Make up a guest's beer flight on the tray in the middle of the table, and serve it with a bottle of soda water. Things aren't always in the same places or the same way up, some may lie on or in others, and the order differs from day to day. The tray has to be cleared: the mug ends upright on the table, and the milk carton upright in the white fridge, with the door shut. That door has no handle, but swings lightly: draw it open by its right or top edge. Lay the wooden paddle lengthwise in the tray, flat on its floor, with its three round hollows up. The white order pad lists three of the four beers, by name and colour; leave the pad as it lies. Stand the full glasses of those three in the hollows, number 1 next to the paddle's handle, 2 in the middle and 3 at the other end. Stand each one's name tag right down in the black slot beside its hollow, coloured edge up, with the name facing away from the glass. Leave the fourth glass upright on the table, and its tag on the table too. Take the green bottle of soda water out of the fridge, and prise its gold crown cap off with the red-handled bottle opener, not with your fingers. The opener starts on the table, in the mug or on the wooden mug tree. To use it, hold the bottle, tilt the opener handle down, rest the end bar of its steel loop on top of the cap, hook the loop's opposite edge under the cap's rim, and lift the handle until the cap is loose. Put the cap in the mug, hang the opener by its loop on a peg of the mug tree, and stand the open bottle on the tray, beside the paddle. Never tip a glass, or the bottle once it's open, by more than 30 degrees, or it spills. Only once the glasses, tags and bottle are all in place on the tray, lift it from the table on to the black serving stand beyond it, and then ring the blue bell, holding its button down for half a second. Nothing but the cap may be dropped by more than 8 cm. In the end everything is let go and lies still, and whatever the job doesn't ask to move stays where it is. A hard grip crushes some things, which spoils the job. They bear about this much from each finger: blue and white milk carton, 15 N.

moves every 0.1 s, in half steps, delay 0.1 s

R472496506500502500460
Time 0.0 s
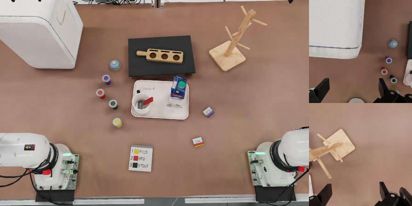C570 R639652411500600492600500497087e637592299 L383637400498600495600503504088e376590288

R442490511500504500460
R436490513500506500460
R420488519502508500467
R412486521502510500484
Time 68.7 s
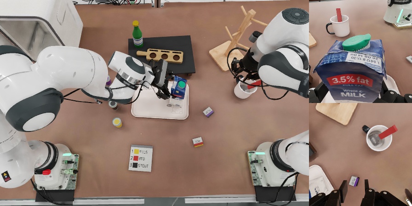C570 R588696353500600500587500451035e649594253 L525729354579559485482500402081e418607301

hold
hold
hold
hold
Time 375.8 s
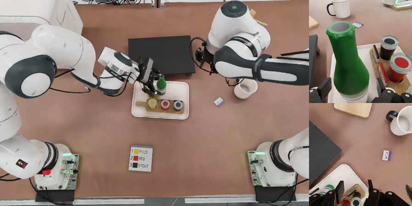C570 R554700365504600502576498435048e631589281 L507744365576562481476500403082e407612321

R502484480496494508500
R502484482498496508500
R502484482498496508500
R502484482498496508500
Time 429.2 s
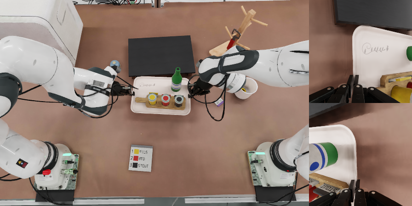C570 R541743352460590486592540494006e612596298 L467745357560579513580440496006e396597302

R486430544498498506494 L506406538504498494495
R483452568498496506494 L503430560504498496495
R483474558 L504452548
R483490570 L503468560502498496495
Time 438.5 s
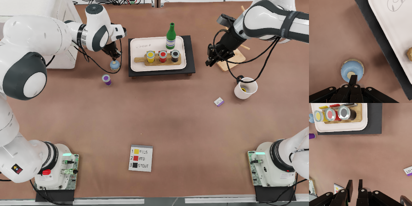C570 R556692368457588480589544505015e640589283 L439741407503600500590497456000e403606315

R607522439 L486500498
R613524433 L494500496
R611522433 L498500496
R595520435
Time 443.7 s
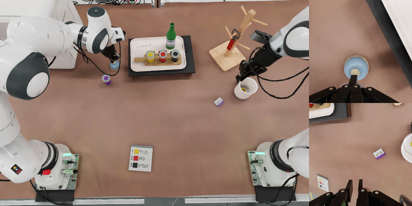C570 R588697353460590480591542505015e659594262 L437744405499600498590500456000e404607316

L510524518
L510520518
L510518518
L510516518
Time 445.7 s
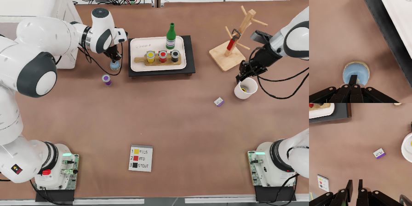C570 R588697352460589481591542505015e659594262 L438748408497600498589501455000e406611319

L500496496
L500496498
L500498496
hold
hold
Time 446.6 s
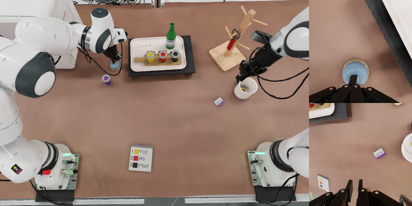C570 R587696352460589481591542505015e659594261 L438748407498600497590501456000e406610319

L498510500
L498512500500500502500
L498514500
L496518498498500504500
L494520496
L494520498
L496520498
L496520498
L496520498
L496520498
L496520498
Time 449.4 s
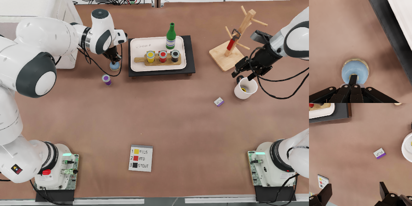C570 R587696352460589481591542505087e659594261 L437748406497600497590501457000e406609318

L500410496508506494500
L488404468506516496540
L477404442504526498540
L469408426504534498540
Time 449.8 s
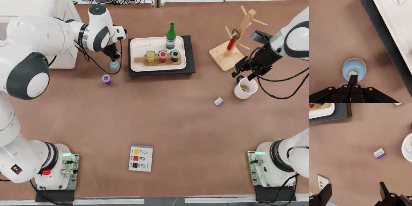C570 R587696352460589481591542505087e659594261 L438740405500600498589500453015e402605313

L465410418504538498540
L461412414504538498540
L461414414504540500540
L469430436504530500537
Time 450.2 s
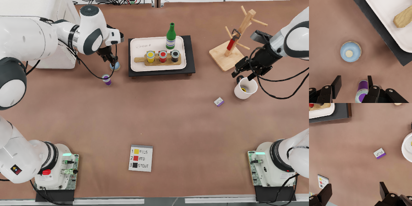C570 R587696352460589481591542505087e659594261 L435732395500600498581499441057e395598305

L471430438504530498525
L471430438504532498513
L469426430504538498500
L475436446506530498500
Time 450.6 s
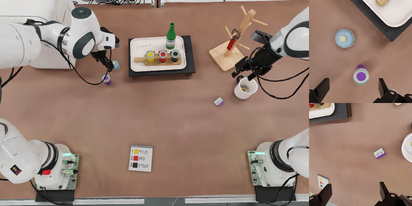C570 R587696352460589481591542505087e659594261 L431724384499600497571499430088e386593295

L475432440506530498500
L473428436506534498500
L471424428506538498500
L479434444506530498500
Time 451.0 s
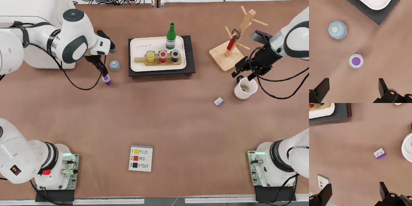C570 R587696352460589481591542505087e659594261 L428719376499600497562498422088e379590287

L479432440506530496500
L477430436506534496500
L473426430506538498500
L479436446508530498500
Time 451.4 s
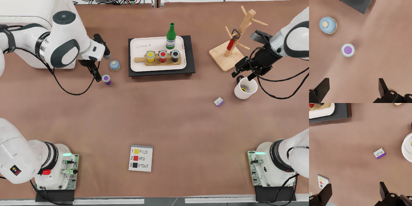C570 R587696352460589481591542505087e659594261 L424711365499600496549497413088e369589276

L478436448508528496500
L480442452508528496500
L480446456508526498500
L482448460508524498500e425522439
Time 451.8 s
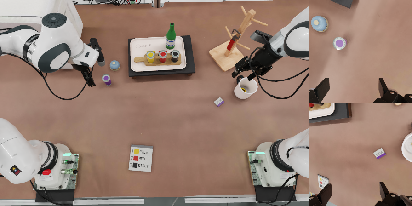C570 R587696352460589481591542505087e659594261 L422705357499600496540497408088e360590267

L484452468508522498500e430522447
L490462480508518498500
L490466486506514496500
L490470490506514496500
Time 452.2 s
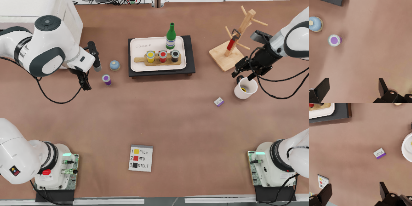C570 R587696352460589481591542505087e659594261 L420702353499600497534498406088e355592262

L488470490506514496500
L490468490506514498500
L490466490506514498500
L490466490508514496500
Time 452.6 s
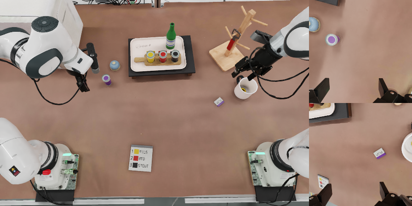C570 R587696352460589481591542505087e659594261 L420701350499600496531497405088e353593260

L492470494508512496500
L492474498508510496500
L494476500508508498500
L494478504506506498500
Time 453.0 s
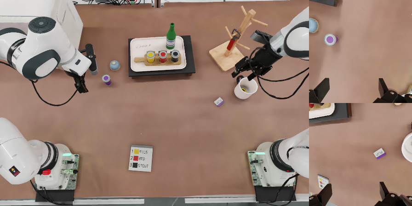C570 R587696352460589481591542505087e659594261 L419699349499600497528497404088e351594258

L494478504506506498500
L496478506506506498500
L496480504506506498500
L498484502504504498500
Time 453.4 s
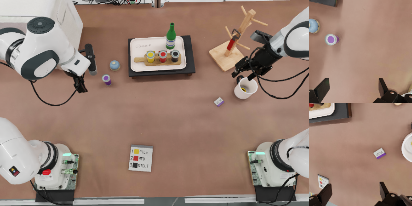C570 R587696352460589481591542505087e659594261 L419698349499600498527499404088e349594257

L498490500
hold
hold
L500506500
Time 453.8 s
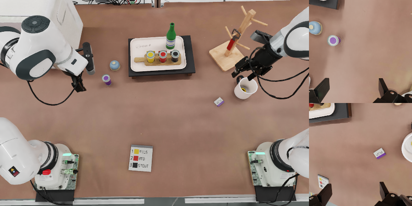C570 R587696352460589481591542505087e659594261 L418696349500600500525500403088e347595256

L502506502
L502504504
L502502504
L502502506
L502502506
L502502506
L502502506
L502502506
L502502506
L502502504
L502502504
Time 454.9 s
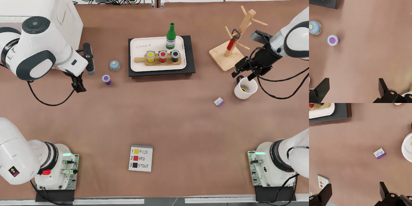C570 R587696352460589481591542505087e659594261 L418697349500600500525500403088e347595256

hold
hold
hold
hold
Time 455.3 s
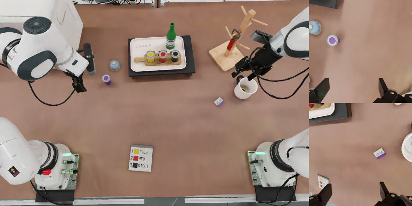C570 R587696352460589481591542505087e659594261 L418697349500600500525500403088e348595256

L500496502
hold
hold
hold
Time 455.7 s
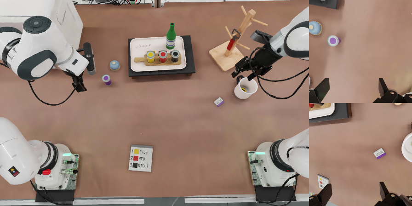C570 R587696352460589481591542505087e659594261 L419697350500600500525500403088e348595256

hold
hold
hold
hold
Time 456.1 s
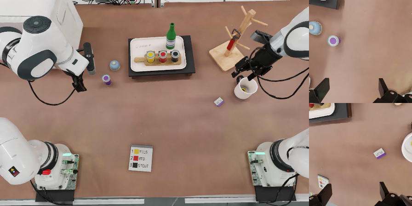C570 R587696352460589481591542505087e659594261 L419697350500600500525500403088e348595257

hold
hold
hold
hold
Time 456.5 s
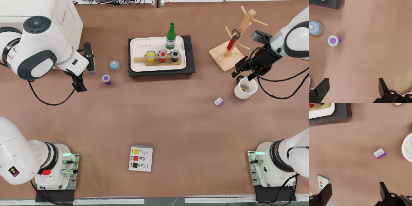C570 R587696352460589481591542505087e659594261 L419697349500600500525500403088e348595257

hold
hold
hold
hold
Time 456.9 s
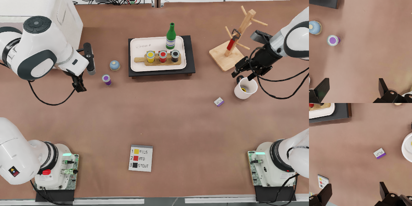C570 R587696352460589481591542505087e659594261 L418697349500600500525500403088e348595257

done
